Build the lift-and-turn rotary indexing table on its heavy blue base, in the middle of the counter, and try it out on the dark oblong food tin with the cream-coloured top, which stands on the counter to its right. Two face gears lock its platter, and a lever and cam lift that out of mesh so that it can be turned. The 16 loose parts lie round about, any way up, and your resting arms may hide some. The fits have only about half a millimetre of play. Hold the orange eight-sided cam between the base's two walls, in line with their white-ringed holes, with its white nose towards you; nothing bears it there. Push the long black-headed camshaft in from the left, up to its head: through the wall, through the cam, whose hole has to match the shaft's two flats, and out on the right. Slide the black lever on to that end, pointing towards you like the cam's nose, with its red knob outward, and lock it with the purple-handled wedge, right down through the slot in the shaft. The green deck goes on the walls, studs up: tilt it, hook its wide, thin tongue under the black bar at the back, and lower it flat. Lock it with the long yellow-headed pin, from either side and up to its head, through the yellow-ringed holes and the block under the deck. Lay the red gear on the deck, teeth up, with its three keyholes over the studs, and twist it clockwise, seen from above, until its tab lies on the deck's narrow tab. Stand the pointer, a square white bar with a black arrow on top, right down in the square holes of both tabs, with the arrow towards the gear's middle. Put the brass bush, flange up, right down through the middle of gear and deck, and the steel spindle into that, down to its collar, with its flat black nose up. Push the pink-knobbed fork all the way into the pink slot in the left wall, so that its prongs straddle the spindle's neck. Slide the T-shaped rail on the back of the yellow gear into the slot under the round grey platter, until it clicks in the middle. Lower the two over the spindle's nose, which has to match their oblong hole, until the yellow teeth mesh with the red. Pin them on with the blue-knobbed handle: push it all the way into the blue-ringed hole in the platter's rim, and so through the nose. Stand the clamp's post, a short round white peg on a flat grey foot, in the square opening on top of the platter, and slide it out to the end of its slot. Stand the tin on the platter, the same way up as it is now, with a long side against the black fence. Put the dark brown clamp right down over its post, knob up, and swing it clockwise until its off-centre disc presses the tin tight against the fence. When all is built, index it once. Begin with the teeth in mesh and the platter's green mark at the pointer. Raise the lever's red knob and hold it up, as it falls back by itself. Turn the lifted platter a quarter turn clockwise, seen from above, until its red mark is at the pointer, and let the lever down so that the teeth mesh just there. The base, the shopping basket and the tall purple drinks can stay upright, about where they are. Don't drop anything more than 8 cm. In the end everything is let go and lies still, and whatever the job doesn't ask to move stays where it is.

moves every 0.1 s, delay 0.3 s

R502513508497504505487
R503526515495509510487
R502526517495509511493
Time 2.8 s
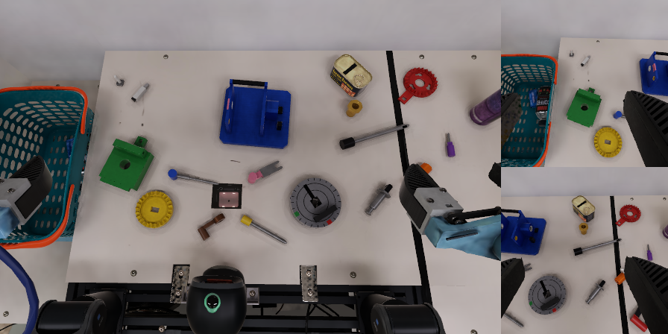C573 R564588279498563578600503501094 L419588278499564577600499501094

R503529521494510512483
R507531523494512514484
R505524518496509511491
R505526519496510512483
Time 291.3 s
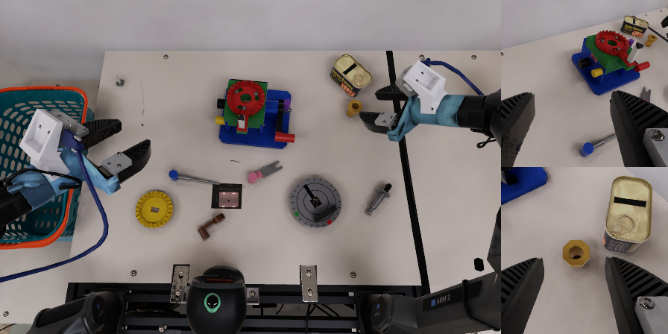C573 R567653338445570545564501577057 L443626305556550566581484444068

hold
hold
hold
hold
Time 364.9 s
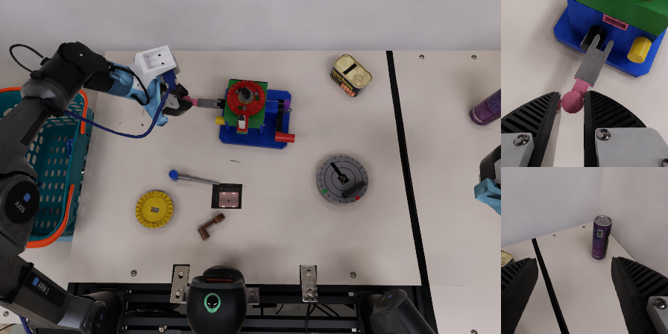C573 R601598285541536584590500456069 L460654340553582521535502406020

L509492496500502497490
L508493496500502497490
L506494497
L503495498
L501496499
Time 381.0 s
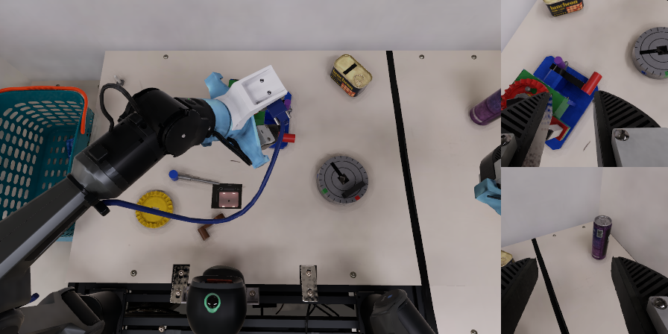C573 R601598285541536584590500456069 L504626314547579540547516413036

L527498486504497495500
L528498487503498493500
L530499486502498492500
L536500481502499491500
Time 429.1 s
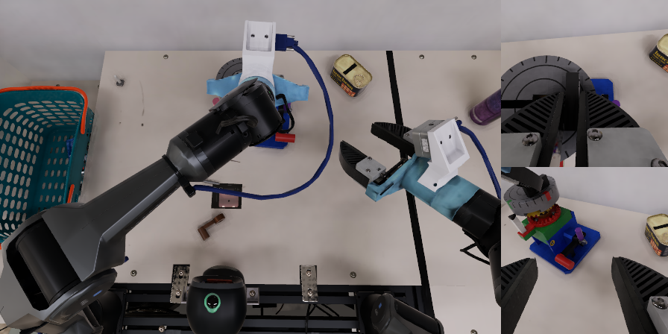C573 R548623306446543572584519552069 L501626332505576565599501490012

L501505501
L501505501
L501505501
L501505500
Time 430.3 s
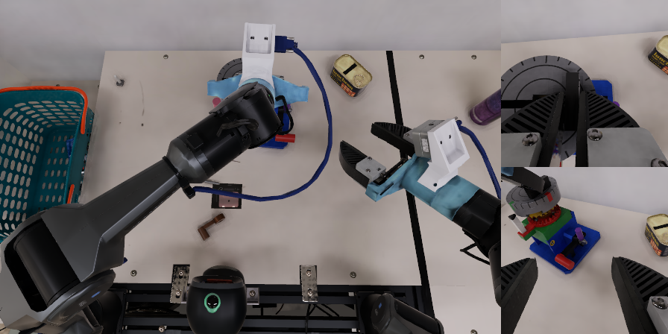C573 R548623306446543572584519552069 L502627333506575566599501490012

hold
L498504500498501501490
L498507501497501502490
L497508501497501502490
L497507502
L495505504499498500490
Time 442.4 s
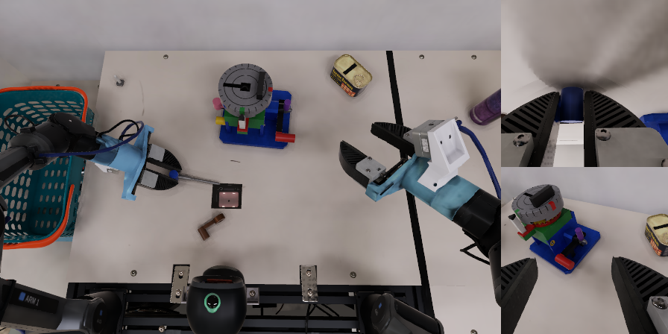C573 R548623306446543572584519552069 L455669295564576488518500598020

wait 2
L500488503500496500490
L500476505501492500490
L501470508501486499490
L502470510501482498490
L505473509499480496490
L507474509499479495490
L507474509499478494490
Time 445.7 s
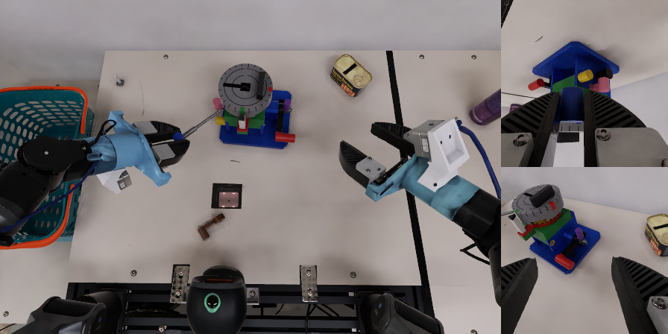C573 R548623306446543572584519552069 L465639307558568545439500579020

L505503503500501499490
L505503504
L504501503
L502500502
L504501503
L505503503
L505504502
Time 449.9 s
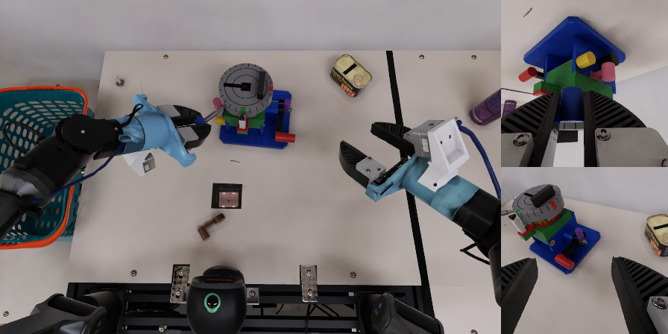C573 R548623306446543572584519552069 L476638316558568545438501579020

L504498504
L505499506
L505499506
L505499506
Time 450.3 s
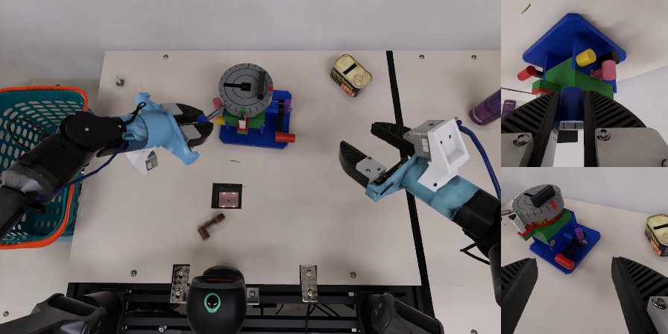C573 R548623306446543572584519552069 L477638317558568545438501579020

L504498505
L505498506
L505499506
L505499506
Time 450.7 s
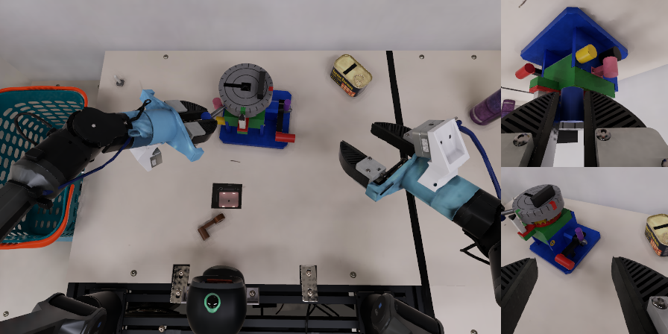C573 R548623306446543572584519552069 L479638318558568545438501579020

L505498506
L507499507
L500500500500500500490
hold
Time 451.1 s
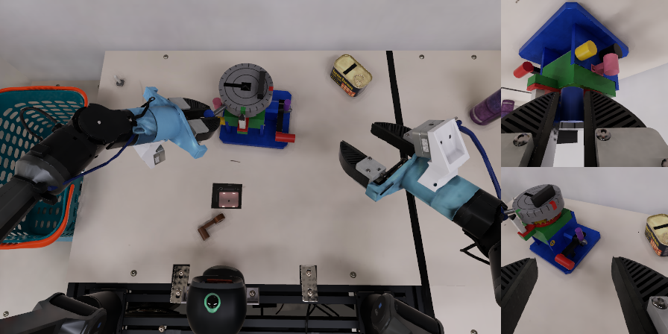C573 R548623306446543572584519552069 L480638320558568545438501579020

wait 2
L500500500500500500514
L500500500500500500508
L500500500500500500506
hold
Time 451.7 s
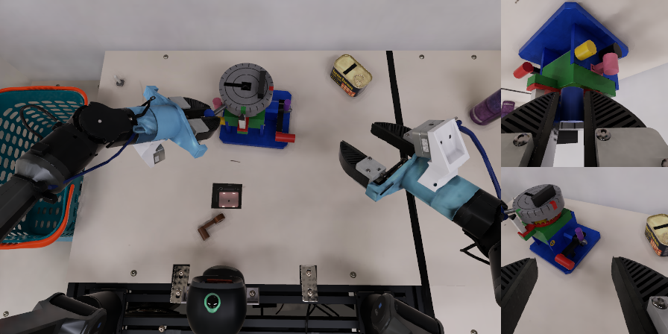C573 R548623306446543572584519552069 L480638320558569544439500579020

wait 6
L491492493
L482483487500501501500
L477474490505503505500
L475470496508505509500
L476475504510507513500
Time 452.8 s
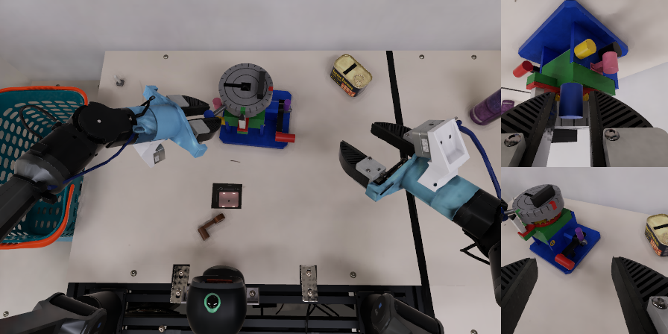C573 R548623306446543572584519552069 L479637320558568545438500579028

L476478511511507515500
L475485512511507517500
L474489513510508519500
L473493514509509521505
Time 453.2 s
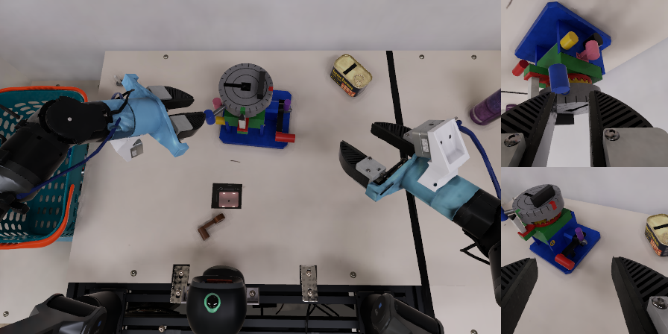C573 R548623306446543572584519552069 L473629320554570548444487582028

L472497515508509522505
L471502515506509523500
L471505515505508524500
L471505515504508524500
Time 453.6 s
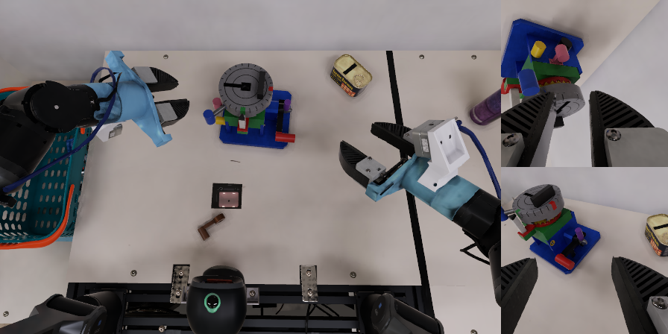C573 R548623306446543572584519552069 L465625325544573552455467583030

L471504516504508524500
L470504516503508525500
L470503516503508525500
L470503515502508525500
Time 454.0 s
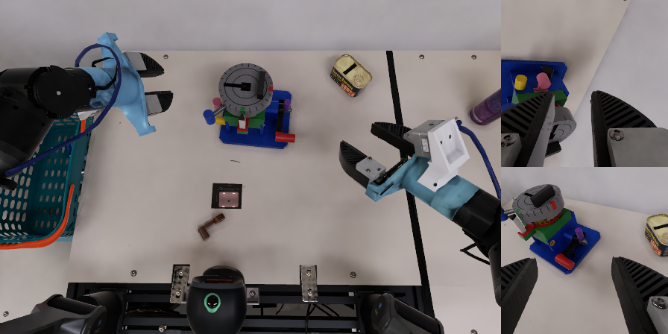C573 R548623306446543572584519552069 L457625330531578554472453584032

L471503515502508525500
L472502515502507525505
L472502515501507525505
L472502515500507526500
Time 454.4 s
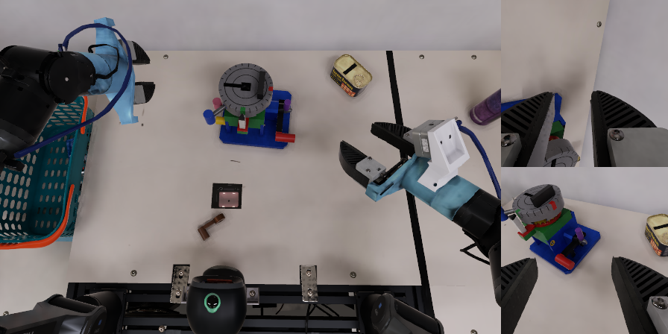C573 R548623306446543572584519552069 L448626336515582556493445583032

L471501515500507526500
L471501515499506526500
L472500516499506526500
L472501515499505526500
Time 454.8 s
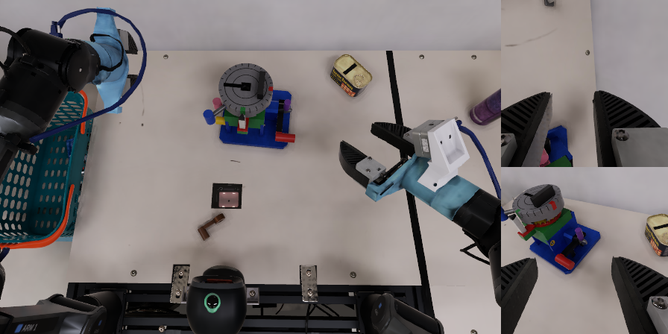C573 R548623306446543572584519552069 L440627342498582557514444582036

L472502515498505526500
L472507514496505526500
L473512514494504525500
L475523512492504524500
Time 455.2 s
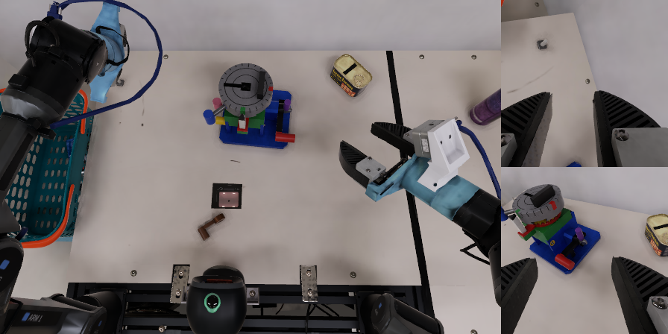C573 R548623306446543572584519552069 L432628347481579558533450580036

L476531511490504524500
L483524507492503517500
L486525505492502514500
L487528505491502513500
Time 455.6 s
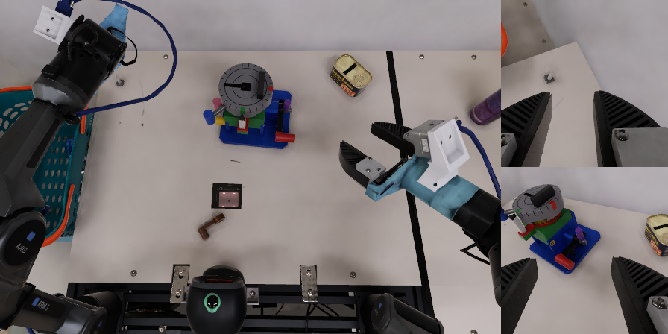C573 R548623306446543572584519552069 L424633352464576554549465580036

L486530505491502514500
L488530503491502513500
L489525501493501510500
L491518501494501508500
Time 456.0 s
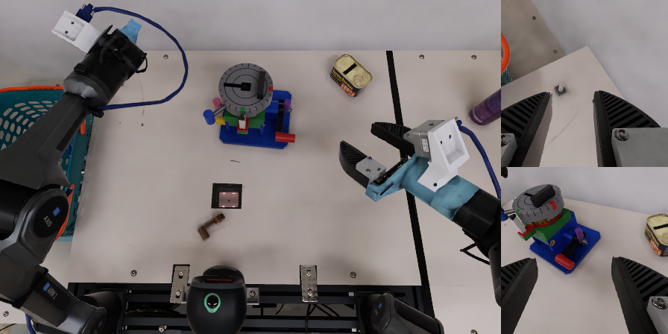C573 R548623306446543572584519552069 L421644355456575549556480581036

L492513501495501507500
L493510500496500506500
L492507500497500506500
L493506499497500505500
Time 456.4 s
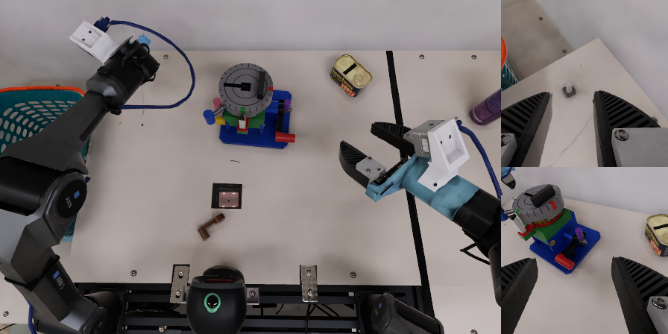C573 R548623306446543572584519552069 L419652356451575544558491581036

L493505499498500505500
L493505499498500505500
L493505499498500505500
L494504499498500504500
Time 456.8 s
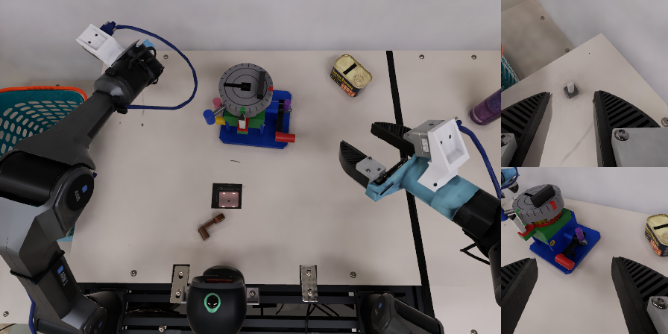C573 R548623306446543572584519552069 L418656356449575542560496580036

L495501499498500504500
L495498499499499503500
L495496499
L496496498
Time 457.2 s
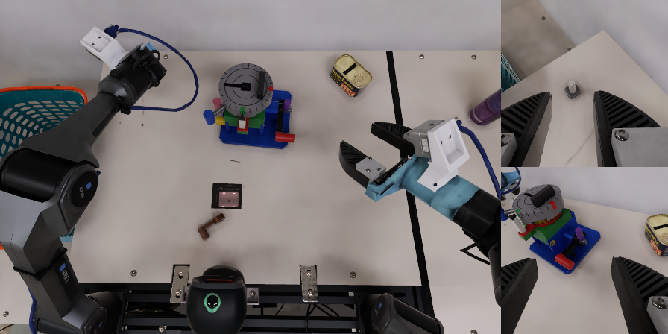C573 R548623306446543572584519552069 L417659356447574541560499580036

L495497498
L496498498
L498498499
hold
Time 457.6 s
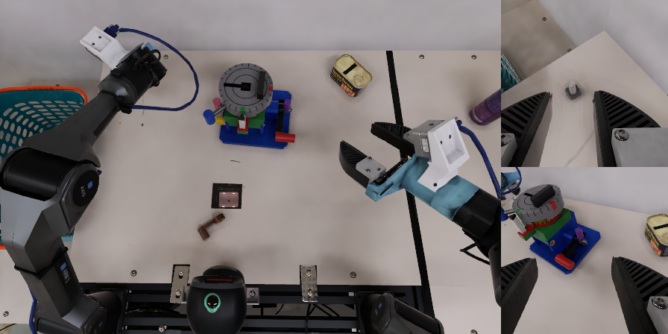C573 R548623306446543572584519552069 L417659356446574541560499580036

hold
hold
hold
L494506505
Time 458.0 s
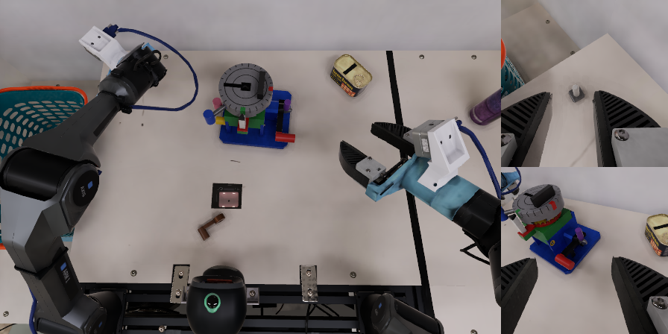C573 R548623306446543572584519552069 L416659356445573540560501580036

L489511509501501500500
L486514512
L487513511
L489511510
L492509510
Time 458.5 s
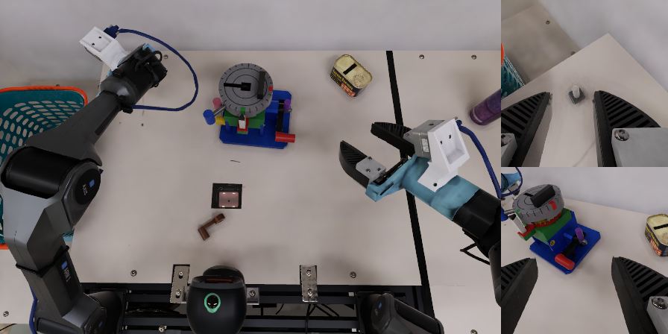C573 R548623306446543572584519552069 L415660357444573540560502580036

L494508509502500498500
L494507508502500498500
L493507507502499498500
L494506507502499498500
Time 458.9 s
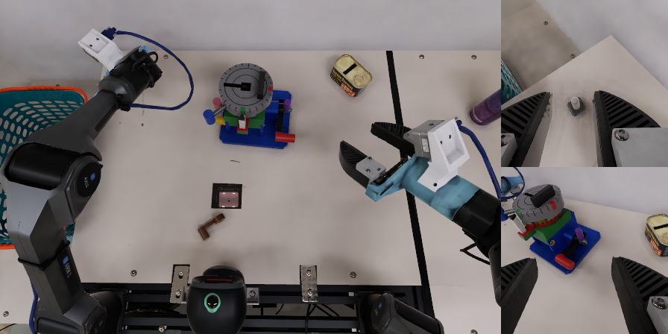C573 R548623306446543572584519552069 L412664359444573540560502580036

L496504505501500499500
L499502502500501500500
hold
L500501502
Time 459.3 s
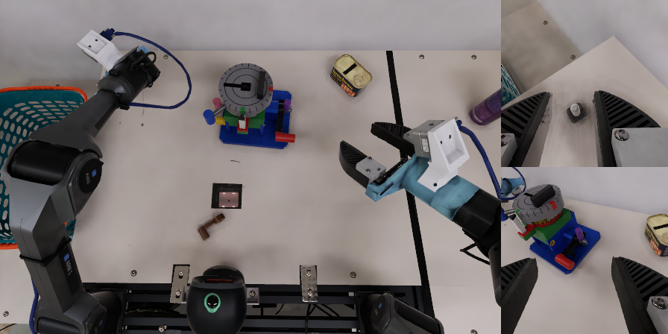C573 R548623306446543572584519552069 L410666360444573540560502580036

L499501502
L499501502
L499501502
L500501501
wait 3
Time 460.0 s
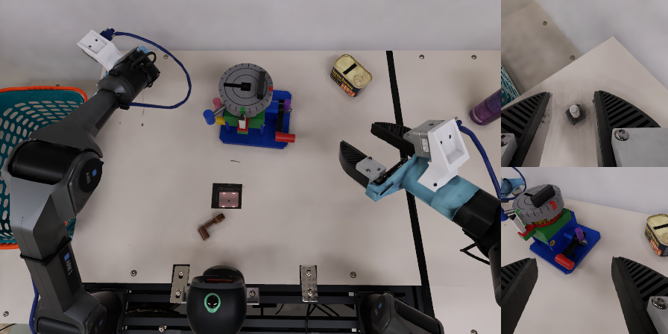C573 R548623306446543572584519552069 L410666360444573540560502580036

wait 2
L500501499500500500463
L500501499500500500463
L500501499500500500477
L500500499499500500493
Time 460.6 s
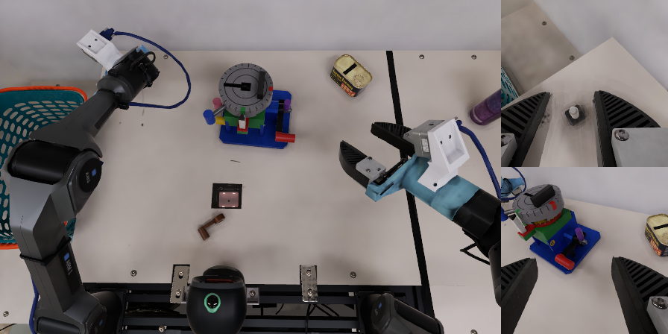C573 R548623306446543572584519552069 L410666361444573540560501580036

L500500499500500500493
L500500499500500500493
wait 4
L505481498500501499493
L510462498501503498493
L515446497501507499493
L519436496501509500493
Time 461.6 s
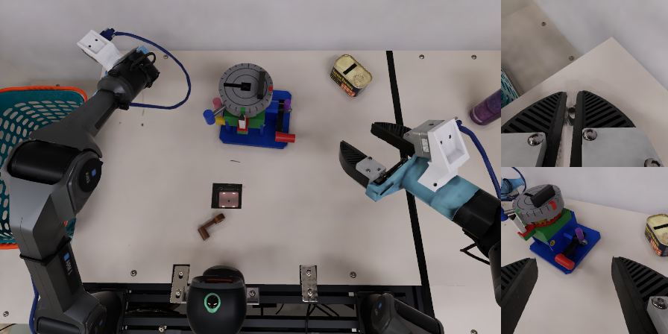C573 R548623306446543572584519552069 L410666361445573541561502580007

L526433495501513501493
L532433493501515501493
L538435491501518500493
L543436490501520500493
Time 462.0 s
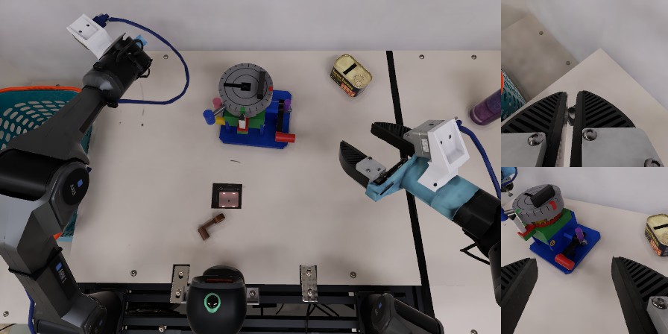C573 R548623306446543572584519552069 L413652360448573545567502574007

L546443488501521500493
L548450487501522499493
L548461488502522499493
L547469488502522499493
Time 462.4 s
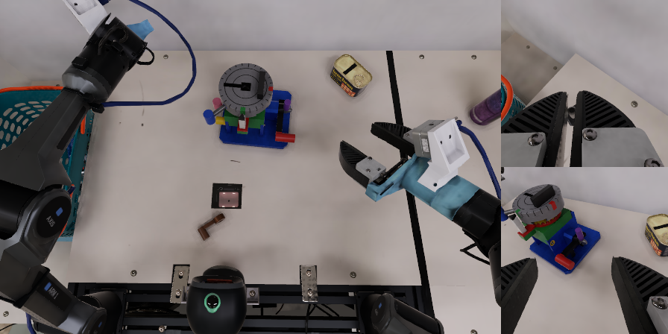C573 R548623306446543572584519552069 L422636357456573553579503562007

L536479492502517499493
L537484492501518499493
L541486490501520499493
L534488492502516498493
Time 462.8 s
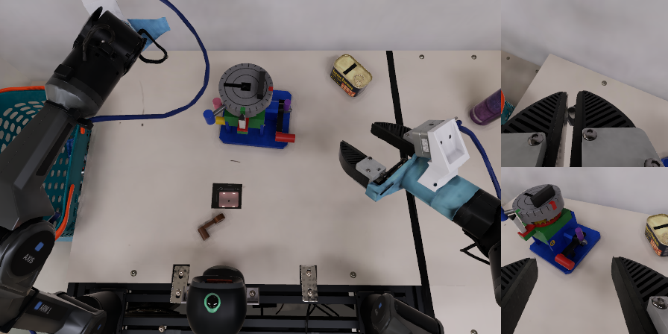C573 R548623306446543572584519552069 L437622353471573562592503540007

L539489492503518498493
L542491491503519498493
L535491493502516498493
L538492492502517498493
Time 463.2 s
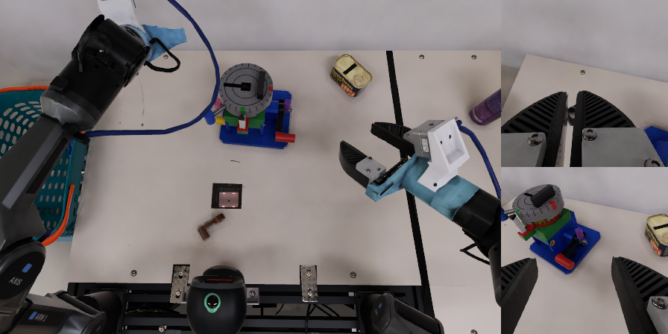C573 R548623306446543572584519552069 L447620350482574565597504522007

L541494490502519497493
L534494492503516498493
L539494491503517497493
L542495490503519497493
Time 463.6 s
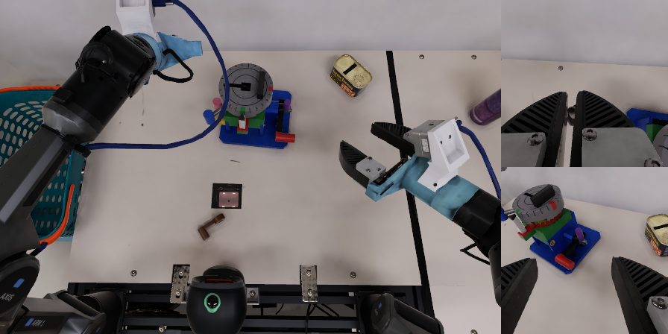C573 R548623306446543572584519552069 L456621347494574567600504504007

L535494492503516497493
L539494491503517497493
L542494490503519497493
L535493492503515497493
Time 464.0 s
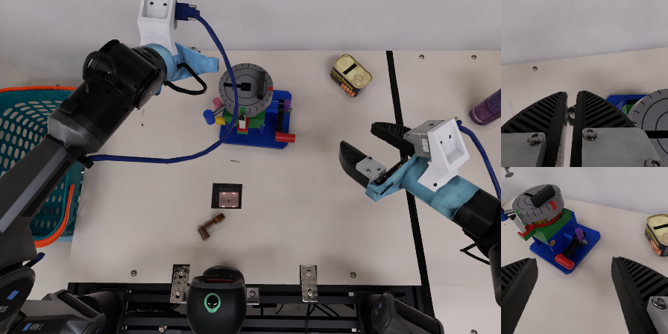C573 R548623306446543572584519552069 L466623344507574567599503486007

L538492491503517497493
L538493490502517497493
L535493492502516497493
L534493492502514497493
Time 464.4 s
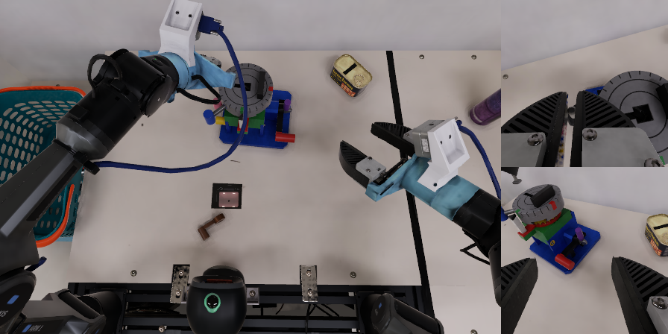C573 R548623306446543572584519552069 L476624342519574564595503468007

L531493495502512497493
L528493496502511497493
L526492498503509497493
L522491500503507497493
